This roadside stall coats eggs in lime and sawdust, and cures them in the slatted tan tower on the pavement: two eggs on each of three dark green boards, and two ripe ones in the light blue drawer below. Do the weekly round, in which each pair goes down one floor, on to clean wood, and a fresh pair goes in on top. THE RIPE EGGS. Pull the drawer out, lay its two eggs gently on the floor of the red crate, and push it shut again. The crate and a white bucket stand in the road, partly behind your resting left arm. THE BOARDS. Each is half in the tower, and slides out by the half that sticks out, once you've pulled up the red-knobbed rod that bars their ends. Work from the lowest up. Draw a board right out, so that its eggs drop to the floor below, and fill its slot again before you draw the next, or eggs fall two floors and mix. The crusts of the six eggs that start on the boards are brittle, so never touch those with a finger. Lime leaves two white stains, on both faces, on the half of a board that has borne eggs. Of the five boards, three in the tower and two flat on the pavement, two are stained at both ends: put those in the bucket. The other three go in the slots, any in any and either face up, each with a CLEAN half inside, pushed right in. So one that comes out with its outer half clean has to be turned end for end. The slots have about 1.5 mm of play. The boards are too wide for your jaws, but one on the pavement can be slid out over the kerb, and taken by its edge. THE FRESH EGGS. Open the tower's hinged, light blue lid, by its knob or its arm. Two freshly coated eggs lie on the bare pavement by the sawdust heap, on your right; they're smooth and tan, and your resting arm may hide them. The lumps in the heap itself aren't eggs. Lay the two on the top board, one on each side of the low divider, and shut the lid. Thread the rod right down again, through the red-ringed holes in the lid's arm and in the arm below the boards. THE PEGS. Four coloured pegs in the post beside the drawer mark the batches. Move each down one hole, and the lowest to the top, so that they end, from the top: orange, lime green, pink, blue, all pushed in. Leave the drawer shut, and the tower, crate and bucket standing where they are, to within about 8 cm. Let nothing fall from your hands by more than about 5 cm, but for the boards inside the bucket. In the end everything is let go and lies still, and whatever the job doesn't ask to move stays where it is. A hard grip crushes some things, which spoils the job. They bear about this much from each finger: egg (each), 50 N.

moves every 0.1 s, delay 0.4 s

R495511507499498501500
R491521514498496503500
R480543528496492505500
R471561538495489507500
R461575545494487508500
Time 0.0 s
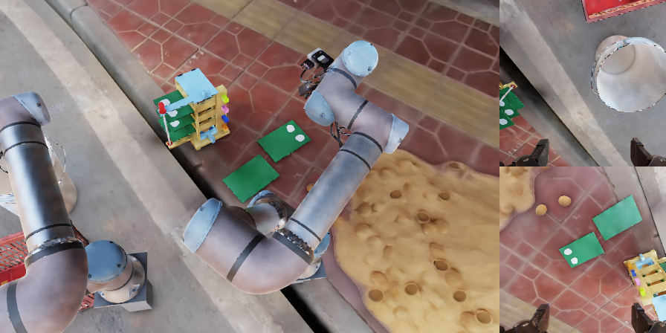C559 R564699438496588548401502488088 L343699409492587548401500484088

R454584548493486509500
R449589547493485508500
R446591545493486507500
R443593542494486506500
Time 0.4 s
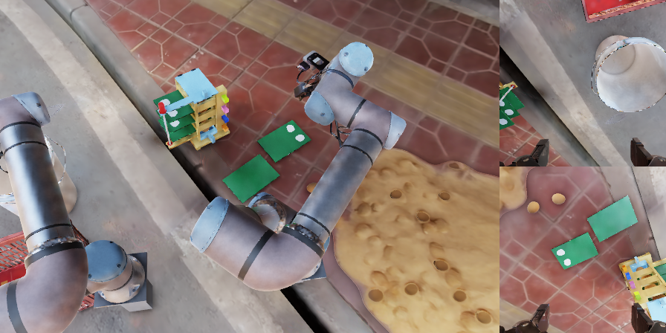C559 R561708444491589545402498483088 L343699409492587548401500484088

R441593539495487505500
R439594536496488504500
R438594534497488503500
R437595531499489503460
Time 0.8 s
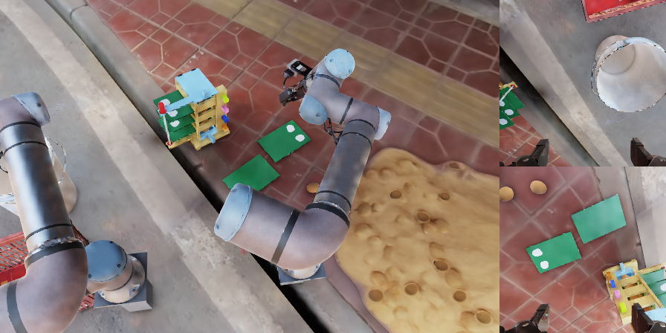C559 R549728456480590538405491471088 L343699409492587548401500484088

R437595530500490502460
R437595528502491501460
R437595528503491501490
R437595527505492500460
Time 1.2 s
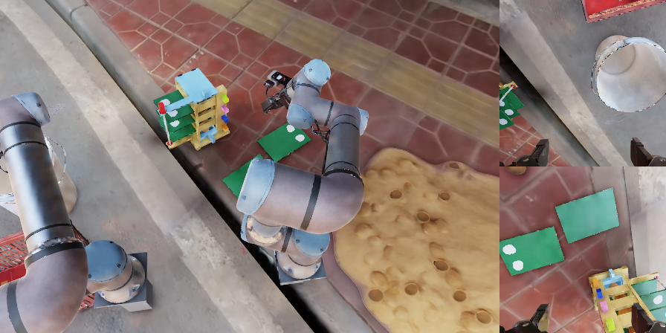C559 R536751465473591532409486462088 L343699409492587548401500484088

R437595527507493500475
R437595527510494500489
R438595528512494501489
R437595527516495502500
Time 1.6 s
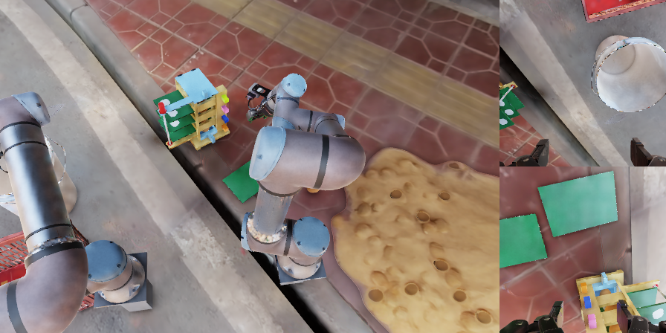C559 R521773473469590531412485455054 L343699409492587548401500484088

R437594527518496502500
R438591525521497504500
R440588522523498505500
R449574515521499505500
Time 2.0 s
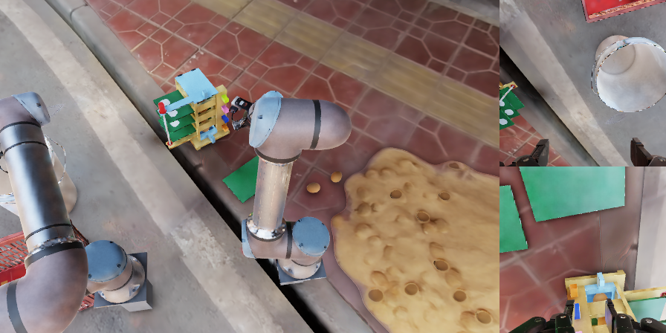C559 R506796480467587536415489449036 L343699409492587548401500484088

R459560510518499505500
R472540504513500504500
R483524502508500503500
R491513501505500501500
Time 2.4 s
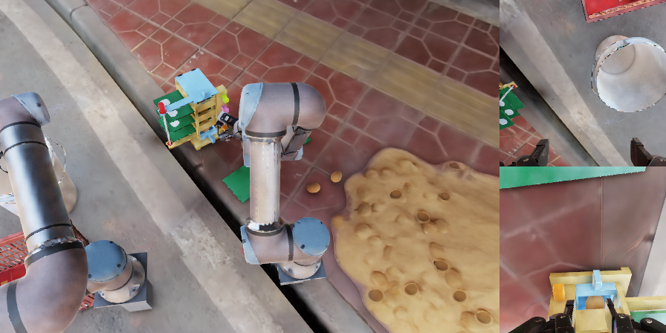C559 R491818487464580548416495445036 L343699409492587548401500484088

R496506500
R498503500
hold
hold
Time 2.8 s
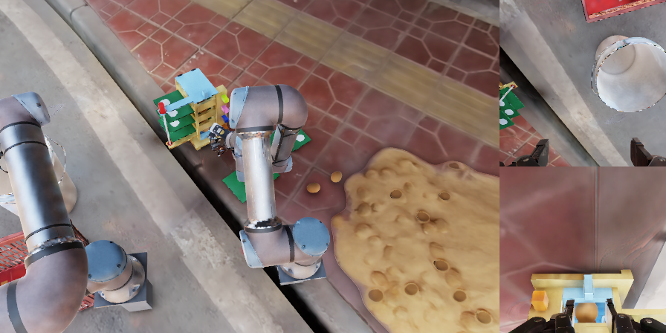C559 R483830489461572558417499445036 L343699409492587548401500484088

hold
hold
hold
hold
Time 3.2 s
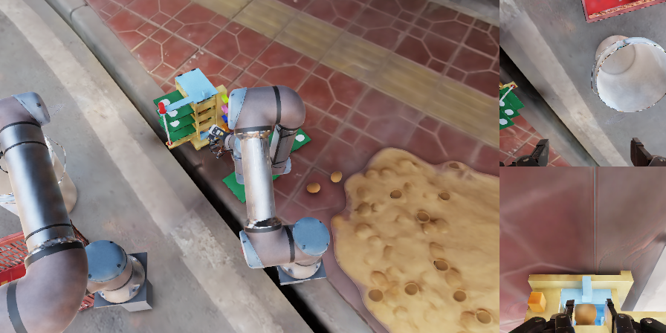C559 R483831489461571559417500445036 L343699409492587548401500484088

R498504505
R495508509
R490518517
R485526524
R483530527
R483532527
R485528523
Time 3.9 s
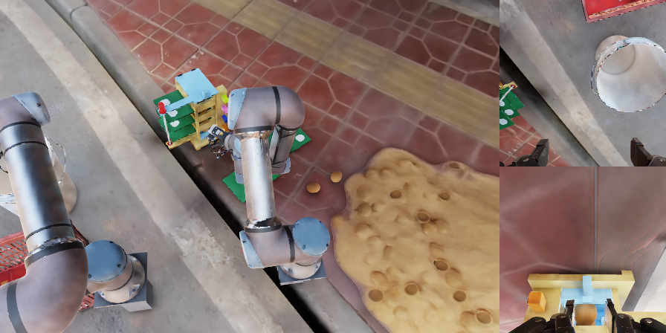C559 R482831490461571559417501445036 L343699409492587548401500484088

R488523519
R491516512
R495510507
R497506504
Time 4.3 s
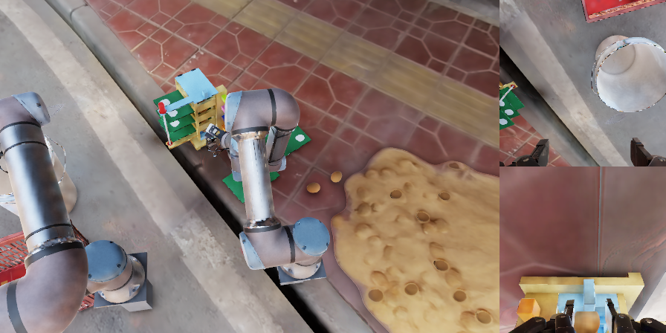C559 R478838496461571559417501445036 L343699409492587548401500484088

R499503502
R500501500499500500464
R500500499499500500464
R500500499500500500464
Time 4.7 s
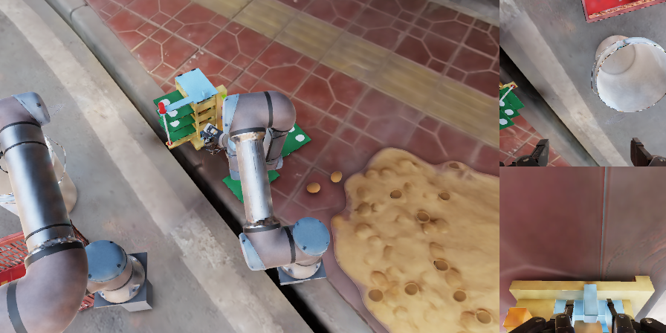C559 R476842499461571559417501445036 L343699409492587548401500484088

hold
R500498499500500501475
R500498500500500501485
R500498500500500501485
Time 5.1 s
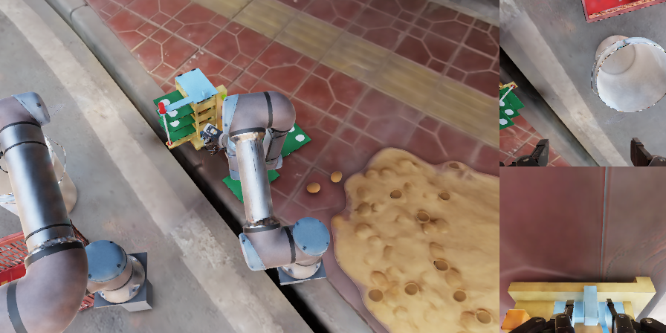C559 R476843500461571559417500445031 L343699409492587548401500484088

R500498500500500500485
hold
hold
hold
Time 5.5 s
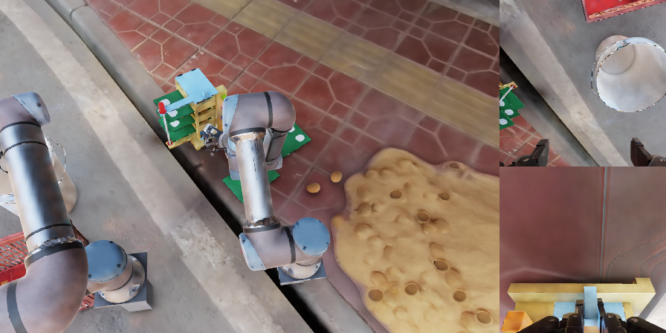C559 R476843499461571558417500445016 L343699409492587548401500484088

hold
hold
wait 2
R504501495
R508501489
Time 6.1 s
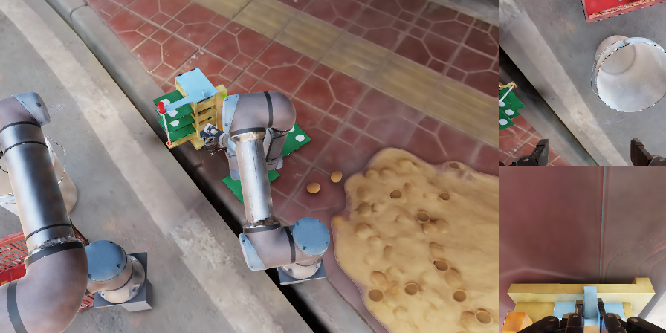C559 R476843499461571558417500445016 L343699409492587548401500484088

R517501475
R525501463
R533500452
R538500444
R541500440
R542500438
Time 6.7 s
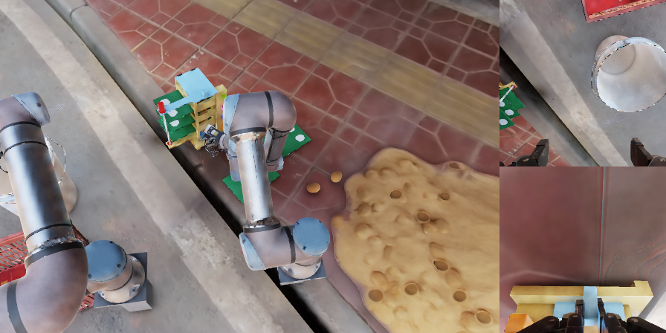C559 R478843497461571559417500445016 L343699409492587548401500484088

R539500443
R536502447
R529502457
R522502466
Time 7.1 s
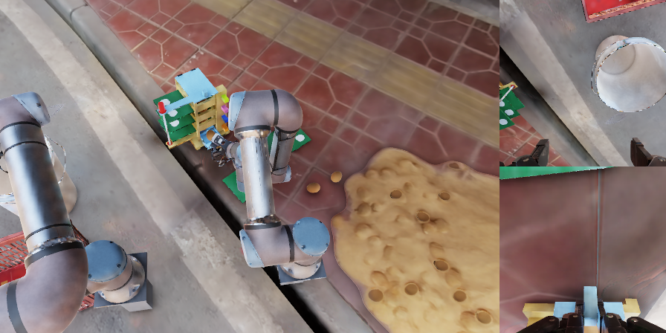C559 R486842485461571559417500444016 L343699409492587548401500484088

R515502477
R509502486
R505502492
R503502495
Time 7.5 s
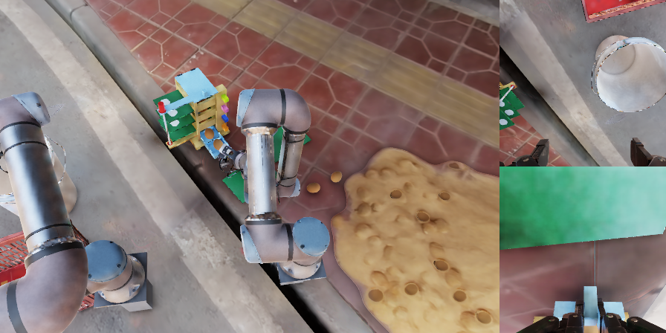C559 R494842472461571559417501444016 L343699409492587548401500484088

R502502497
R501502497
R501502498
R501502498
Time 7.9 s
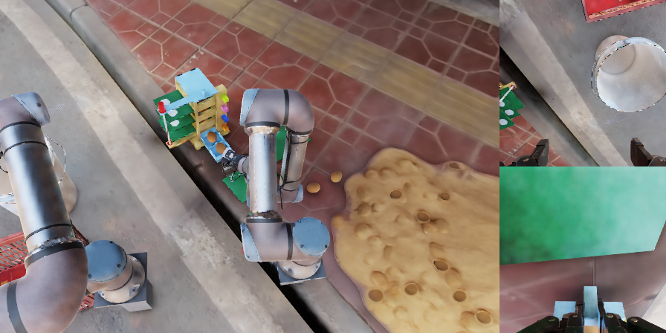C559 R497842468461571559417501444016 L343699409492587548401500484088

hold
hold
hold
hold
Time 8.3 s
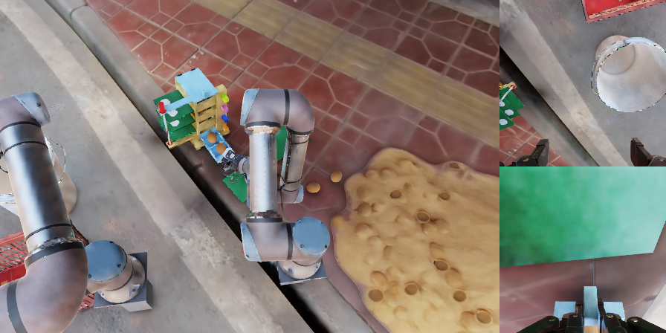C559 R497842468461571559417500445016 L343699409492587548401500484088

hold
R499499500500500501517 L508510508498501498500
R499499500500500501517 L516519516496501496500
R506490493500500501517 L532537531493502493500
R512480486500500500517 L545553543490502490500
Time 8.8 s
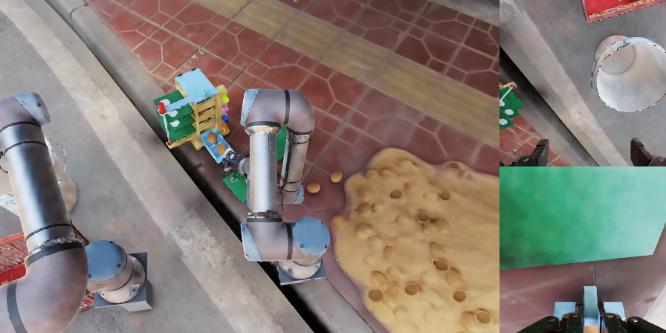C559 R498843467461571559417500445016 L343699409492587548401500484088

R530467482500500500513 L558564550487502490500
R546456481 L566571555485502490500
R565449488 L572574555484501491500
R579445495 L576575554483501492500
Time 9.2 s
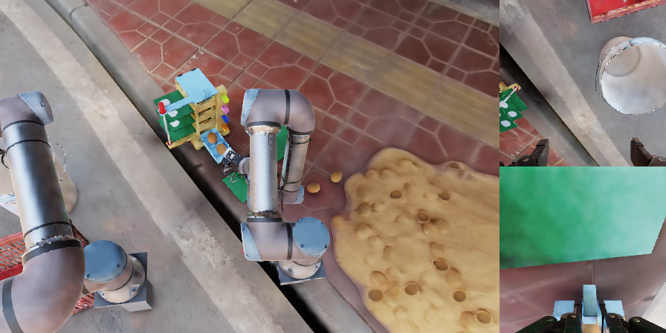C559 R498842467461571559417499445026 L346703412495589546401502485088

R587445501 L579575551484500494500
R590445504 L581574549484499496500
R578454504 L583574546485498499500
R564463504 L585574544485498501500
